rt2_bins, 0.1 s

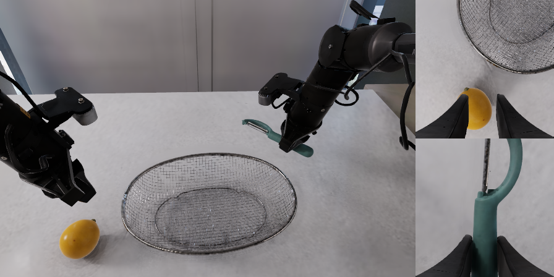R 444 -191 84, 18 18 -97, 81 -58 4, 21. L 274 165 145, 20 -28 -94, -73 -68 5, 26. Camera -3 -22 469, 77 0 -64, -1 -100 0

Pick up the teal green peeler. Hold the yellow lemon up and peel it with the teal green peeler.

0 128 128 128 128 128 128 255 128 128 128 128 128 128 191
